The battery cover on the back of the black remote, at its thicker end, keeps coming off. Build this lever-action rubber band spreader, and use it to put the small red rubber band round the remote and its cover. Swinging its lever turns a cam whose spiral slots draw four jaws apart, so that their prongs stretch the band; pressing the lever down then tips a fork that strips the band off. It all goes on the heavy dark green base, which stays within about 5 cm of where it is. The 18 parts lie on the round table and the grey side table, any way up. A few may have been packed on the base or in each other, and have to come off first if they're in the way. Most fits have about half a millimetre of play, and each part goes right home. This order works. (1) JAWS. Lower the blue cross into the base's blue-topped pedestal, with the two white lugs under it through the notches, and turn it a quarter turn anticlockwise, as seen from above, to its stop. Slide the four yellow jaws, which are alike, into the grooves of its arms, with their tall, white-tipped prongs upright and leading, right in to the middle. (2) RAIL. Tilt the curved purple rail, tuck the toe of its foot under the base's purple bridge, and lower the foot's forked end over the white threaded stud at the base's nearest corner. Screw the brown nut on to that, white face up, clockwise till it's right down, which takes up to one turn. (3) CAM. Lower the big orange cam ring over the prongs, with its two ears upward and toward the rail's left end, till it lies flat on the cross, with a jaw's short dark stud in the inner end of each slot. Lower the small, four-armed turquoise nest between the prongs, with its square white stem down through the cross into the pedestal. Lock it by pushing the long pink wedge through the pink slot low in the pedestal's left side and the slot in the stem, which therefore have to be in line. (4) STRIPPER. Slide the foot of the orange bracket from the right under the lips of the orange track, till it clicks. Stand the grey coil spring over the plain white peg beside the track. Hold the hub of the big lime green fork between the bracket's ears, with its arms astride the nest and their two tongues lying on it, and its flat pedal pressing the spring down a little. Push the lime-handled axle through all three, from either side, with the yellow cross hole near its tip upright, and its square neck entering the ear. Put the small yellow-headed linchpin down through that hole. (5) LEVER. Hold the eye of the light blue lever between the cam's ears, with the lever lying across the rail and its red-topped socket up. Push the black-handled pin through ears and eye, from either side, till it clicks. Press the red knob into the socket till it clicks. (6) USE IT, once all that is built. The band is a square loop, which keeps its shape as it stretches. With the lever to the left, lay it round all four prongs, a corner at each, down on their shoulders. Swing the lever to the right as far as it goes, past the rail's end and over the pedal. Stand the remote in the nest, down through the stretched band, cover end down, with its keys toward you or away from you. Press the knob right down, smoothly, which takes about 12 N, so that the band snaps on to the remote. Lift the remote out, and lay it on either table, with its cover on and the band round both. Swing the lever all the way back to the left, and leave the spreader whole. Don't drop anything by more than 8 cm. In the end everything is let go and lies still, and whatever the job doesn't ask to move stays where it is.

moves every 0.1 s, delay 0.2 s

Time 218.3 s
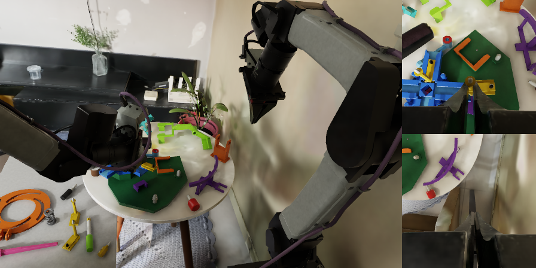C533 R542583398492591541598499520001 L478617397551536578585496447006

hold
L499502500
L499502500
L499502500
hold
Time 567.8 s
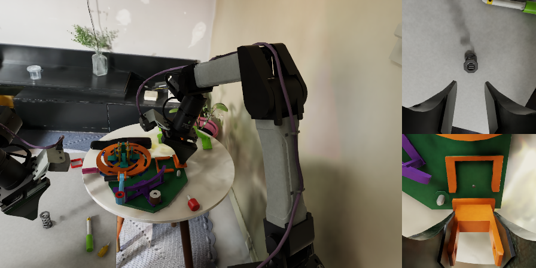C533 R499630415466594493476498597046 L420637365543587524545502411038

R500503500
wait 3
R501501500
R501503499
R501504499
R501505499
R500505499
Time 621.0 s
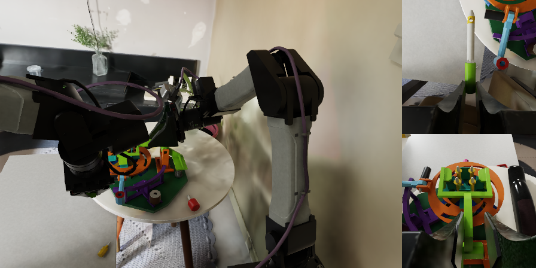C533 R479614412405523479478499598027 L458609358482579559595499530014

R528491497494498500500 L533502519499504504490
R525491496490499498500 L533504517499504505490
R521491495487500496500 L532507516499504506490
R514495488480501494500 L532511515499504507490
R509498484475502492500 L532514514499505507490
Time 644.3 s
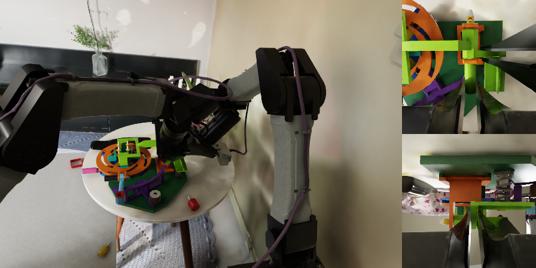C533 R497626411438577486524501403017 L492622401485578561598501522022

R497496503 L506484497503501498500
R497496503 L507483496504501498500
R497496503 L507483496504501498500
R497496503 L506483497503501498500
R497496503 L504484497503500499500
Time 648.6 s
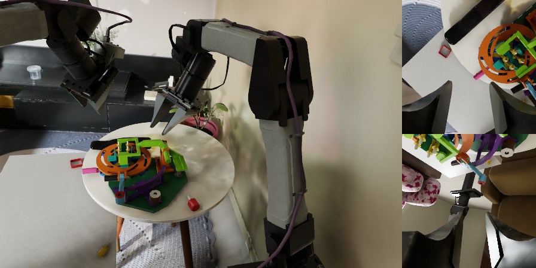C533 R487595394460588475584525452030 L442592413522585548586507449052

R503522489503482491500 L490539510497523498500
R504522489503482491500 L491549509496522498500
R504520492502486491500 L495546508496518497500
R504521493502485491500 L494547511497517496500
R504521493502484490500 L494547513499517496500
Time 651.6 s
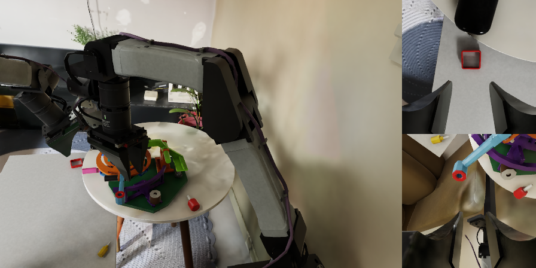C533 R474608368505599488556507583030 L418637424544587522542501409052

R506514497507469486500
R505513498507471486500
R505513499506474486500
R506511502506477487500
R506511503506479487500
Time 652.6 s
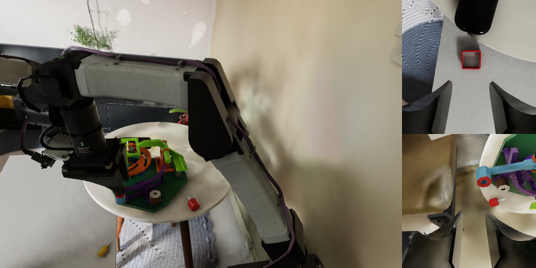C533 R470611361515599503504496600030 L418637424544587522542501409052

R509509509504496490500
R509509508504496490500
R509509507504497490500
R510508506503497490500
R510503503502498492500
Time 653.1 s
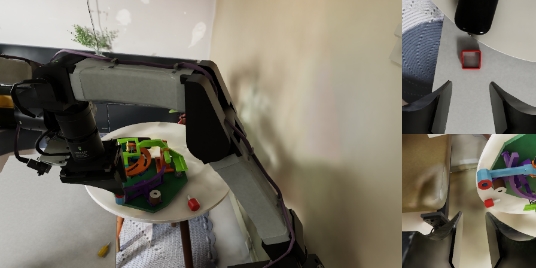C533 R470612361517598507496494600030 L418637424544587522542501409052

R509498501501499494500
R509495499500499496500
R510495497499500496500
R511497496499500495500
R511497496499500495500
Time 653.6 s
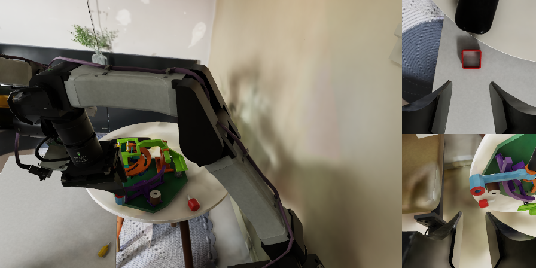C533 R469614363520597510494491599030 L417637424544587522542501409052

R511497496499500495500
R511497497498501495500
R511497497498501495500
R511497497498501495500
R509497493500493493500
R506497489501485492500
R503497486502478490500
R501498485502474489500
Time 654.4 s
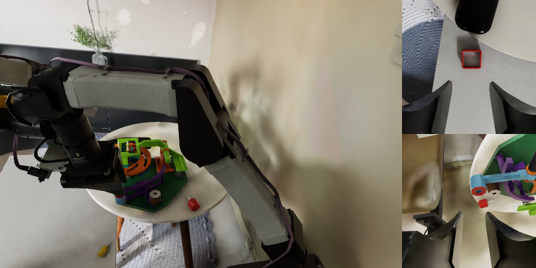C533 R469614362520597512491490599030 L417637424544587522542501409052

R501499488503473487500
R501498492504473487500
R501498492504472487500
R502497492504472487500
R501501492505472487500
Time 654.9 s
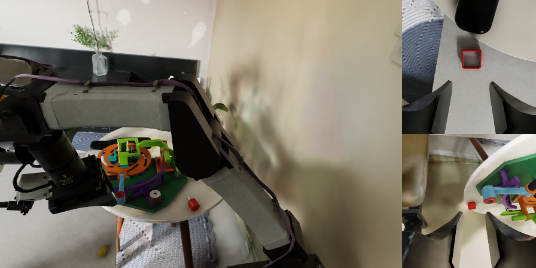C533 R465615356521595521460488591030 L417637424544587522542501409052

R500507492505472487500
R499521491505472486500
R495534490505472487500
R489544491505475490500
R480549491504477496500
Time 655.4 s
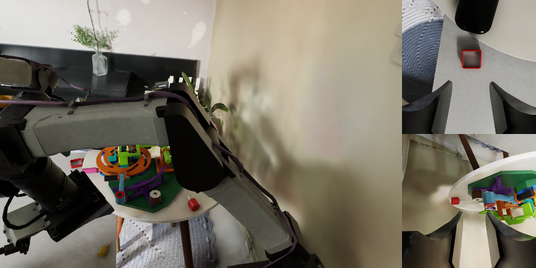C533 R465617350524591533430493571030 L417637424544587522542501409052

R471550492503480503500
R465542495501486510500
R462539495501488513500
R462537495500490514500
R465537494500490513500
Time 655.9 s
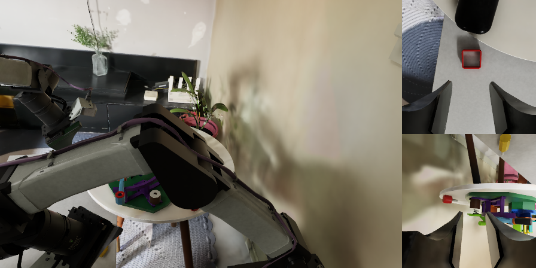C533 R468629346534584542415508552030 L417637424544587522542501409052

R466536493500491512500
R467532494500492513500
R467529495500493513500
R469527495499494513500
R469527495499495513500
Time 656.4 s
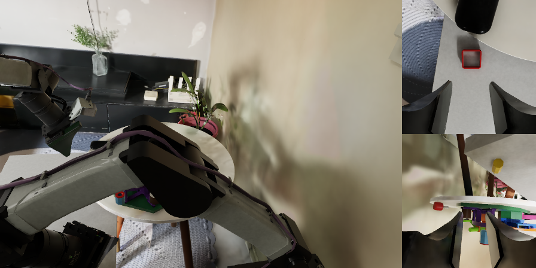C533 R466635345531583546410509543030 L417637424544587522542501409052

R470528495499495513500
R471527495499495513500
R472524495499496513500
R472521496499497514500
R473519496499497514500
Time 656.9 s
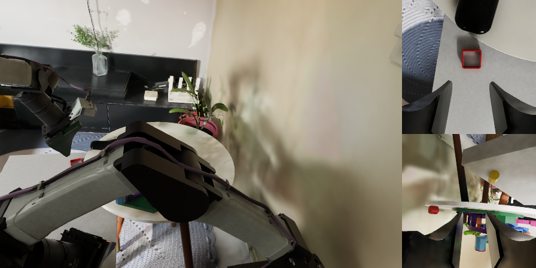C533 R465639344530583547409510539030 L417637424544587522542501409052

R473519497499498514500
R473518497499498514500
R473517497499498514500
R475516496499499513500
R477514496499499512500
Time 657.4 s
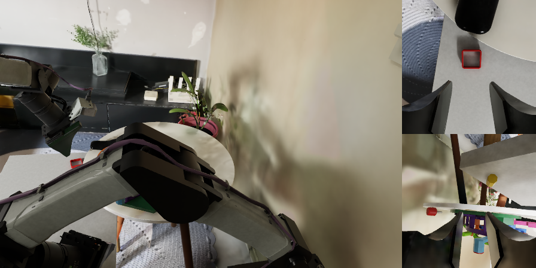C533 R464640344528583548408509538030 L417637424544587522542501409052

R479511497498500511500
R482508497498500510500
R485505498498500508500
R489504499499500506500
R493502499499500504500
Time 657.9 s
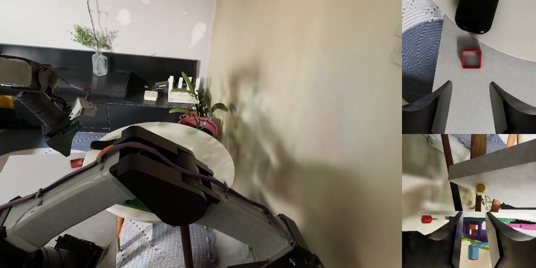C533 R461643343523585548407504537030 L417637424544587522542501409052

R497501500
hold
hold
R501498501
R501498500
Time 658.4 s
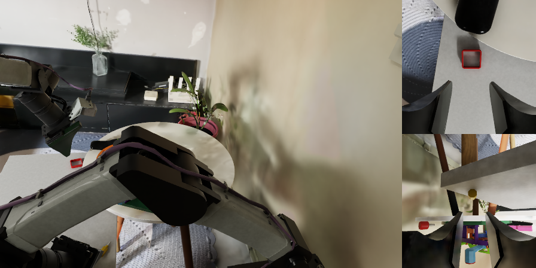C533 R458644343518586548407499537030 L417637424544587522542501409052

R501498501
R501498501
R500498500
R500498500
R500498500
R500498500
R501504504
R502510507
R502510507
R500511508499501501500
R498511508
R498512508
R499510506
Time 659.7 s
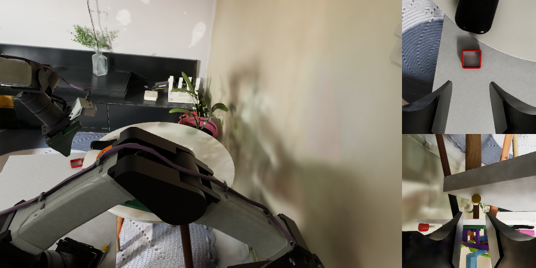C533 R460647344519586547407501536030 L417637424544587522542501409052

R498510505
R499511505
R500512506
R500513507
R500511506
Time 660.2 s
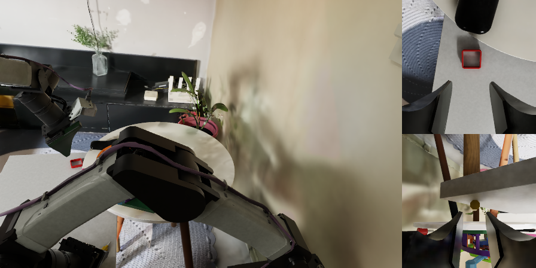C533 R460649346519586547407501536030 L417637424544587522542501409052

R499509504
R499507503
R499506503
R500506503
R500506503
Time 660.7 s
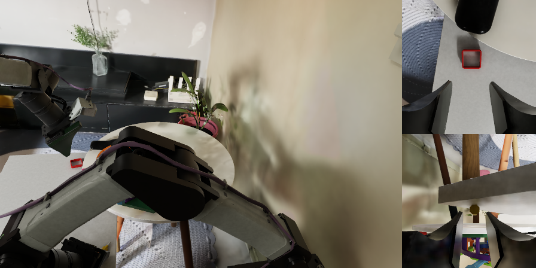C533 R460651347518586547407500536030 L417637424544587522542501409052

R500506503
R501505502
R501504501
R501503500
hold
hold
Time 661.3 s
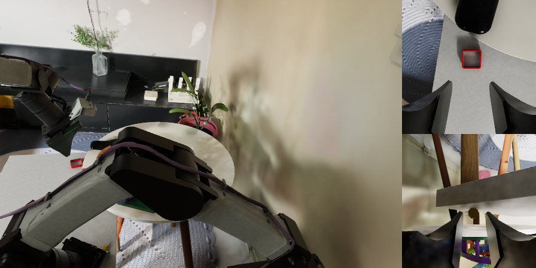C533 R460652347518587547407500537030 L417637424544587522542501409052

R500500500500500499469
R500500500500500499469
R500499500500500499484
R500499499500500500489
R500499499500500500489
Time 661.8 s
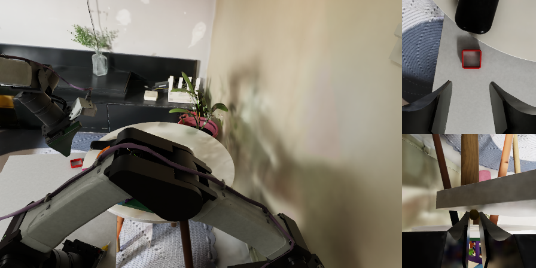C533 R460652348518586547407500537012 L417637424544587522542501409052

R500499500500500500489
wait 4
R500484501499501501490
R499468502
R494455511495503508490
R487443518492505516490
R482437524489507523490
R481439525487508525490
R479449521486507526490
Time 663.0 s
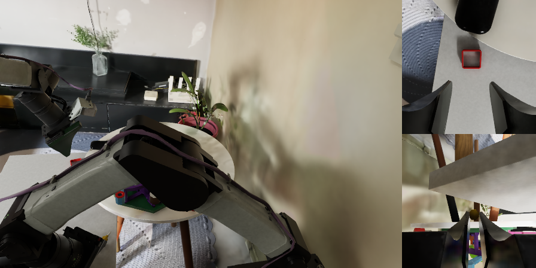C533 R459644352516588544409496540012 L417637424544587522542501409052

R478456518485506526490
R479457517485505527490
R478454517485505528490
R481451517484506529490
R483450516484506529490
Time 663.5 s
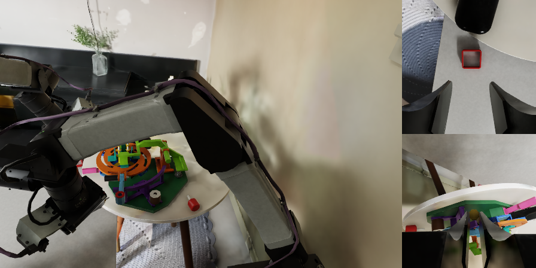C533 R455628364497595532418480553012 L417637424544587522542501409052

R489451515483507528490
R493451514482507528490
R498452512482507528490
R503451511481507527490
R507451510481508527490
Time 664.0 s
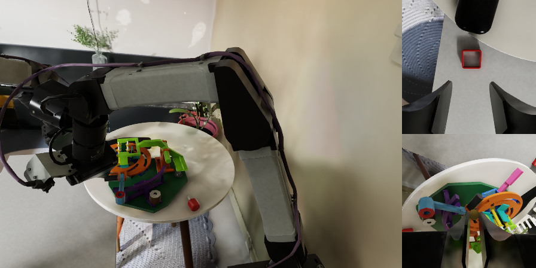C533 R456615374479596520430472566012 L417637424544587522542501409052

R510451509480508527490
R514455510479509526490
R514456510479508526490
R515461512479507525490
R516465513479506525490
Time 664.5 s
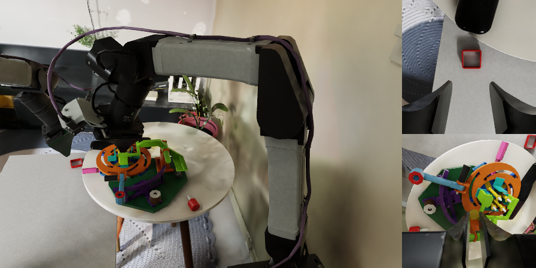C533 R464603384460592506448472581012 L417637424544587522542501409052

R508471503484503520490
R507475505485502520490
R507477508485501521490
R505478507487500520490
R509484517488501520490
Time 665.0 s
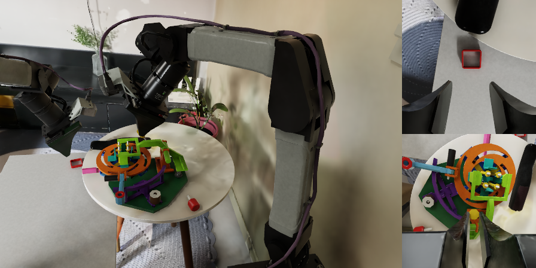C533 R474597395442581494466483592012 L417637424544587522542501409052

R505490518489499520490
R504495520488499520490
R504500526488499519490
R502498526490499520490
R498491524492498520490
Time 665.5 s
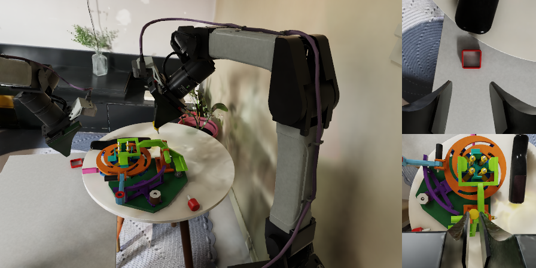C533 R483597406430571489478493597012 L417637424544587522542501409052

R495484521495498520490
R491479512499497517490
R491484505499496515490
R490487502500496513490
R491491504499497512490
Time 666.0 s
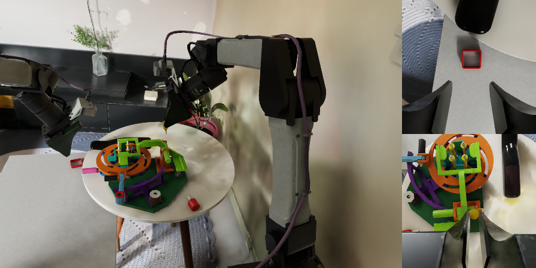C533 R487602416422561486482501598012 L417637424544587522542501409052

R493492505500498511490
R493491506500498511490
R492491506501498511490
R492492506501498511490
R491492506502498511490
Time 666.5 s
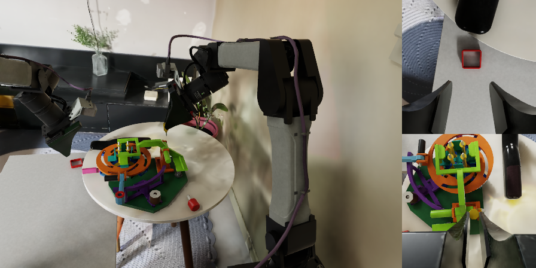C533 R488604417420558484482503598012 L417637424544587522542501409052

R491490505502498511490
R490489503502498510490
R490488502502498510490
R490488502503498510490
R490488502503498510490
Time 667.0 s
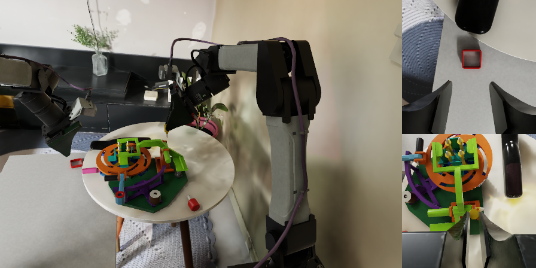C533 R488606418419557483483505598012 L417637424544587522542501409052

R491488501502498509490
R492488501502498508490
R494489500501498506490
R496492500501499505490
R498494500
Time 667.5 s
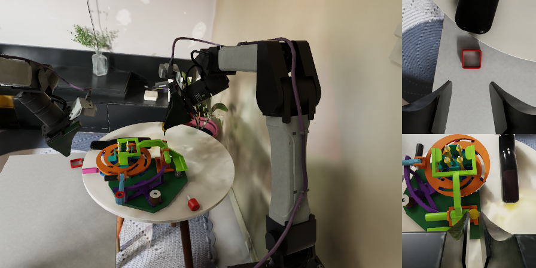C533 R487605419417552483481502598012 L417637424544587522542501409052

R500496500
R501497499
R501498499
R501498499
R501498499
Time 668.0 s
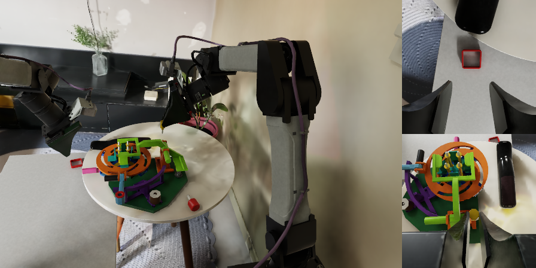C533 R486604419415549483481501598012 L417637424544587522542501409052

R501498499
R501498499
R501498499
R501498499
R501498499
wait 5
R501505501
R501508501
R501510501
R501510503
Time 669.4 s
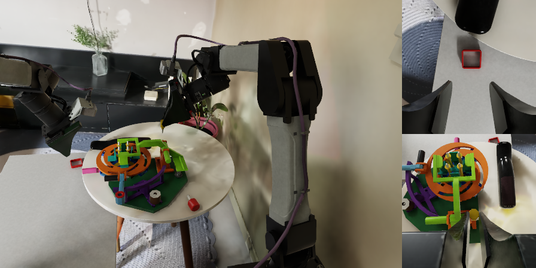C533 R486603419415549483481501598012 L417637424544587522542501409052

R501510504
R501510505
R500510505
R499507505
R499505505
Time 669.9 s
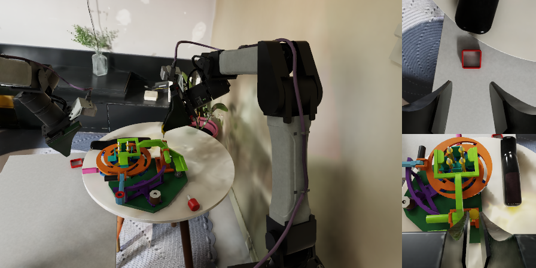C533 R487606418415549482481503598012 L417637424544587522542501409052

R499505504
R500505504
R500505503
R500505503
R500505502
